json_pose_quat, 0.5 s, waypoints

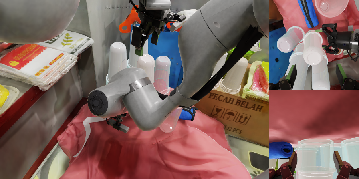R 557 -17 36, 68 -36 -64, 47 88 0, 81. L 565 -31 267, 1 1 -100, -80 60 0, 87. Camera -72 22 668, 73 -2 -68, 0 -100 3
{"right": {"position": [0.557, -0.017, 0.036], "rotation": [0.414, 0.219, 0.877, -0.103], "gripper": 0.081}, "left": {"position": [0.565, -0.031, 0.267], "rotation": [0.006, -0.449, 0.893, 0.002], "gripper": 0.087}}

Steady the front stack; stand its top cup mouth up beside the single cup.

{"right": {"position": [0.555, -0.015, 0.035], "rotation": [0.412, 0.219, 0.879, -0.103], "gripper": 0.077}, "left": {"position": [0.573, -0.035, 0.232], "rotation": [0.002, -0.449, 0.894, 0.002]}}
